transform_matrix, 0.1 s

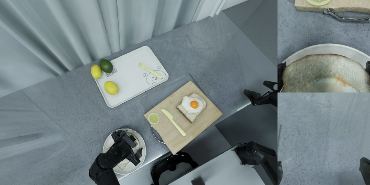R 251 -380 153, 82 -5 -57, -6 -100 0, 99. L 292 205 63, 17 -54 -82, -96 -29 -1, 92. Camera 251 194 763, 32 -15 -94, -44 -90 0
right matrix: 0.570 -0.063 0.819 0.251 -0.033 -0.998 -0.053 -0.380 0.821 0.003 -0.571 0.153; gripper: 0.099
left matrix: 0.229 -0.958 0.174 0.292 -0.788 -0.287 -0.545 0.205 0.572 -0.012 -0.820 0.063; gripper: 0.092

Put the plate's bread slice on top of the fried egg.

right matrix: 0.569 -0.063 0.820 0.251 -0.032 -0.998 -0.054 -0.380 0.822 0.004 -0.570 0.153
left matrix: 0.229 -0.956 0.186 0.291 -0.786 -0.294 -0.544 0.205 0.574 -0.021 -0.819 0.070; gripper: 0.086
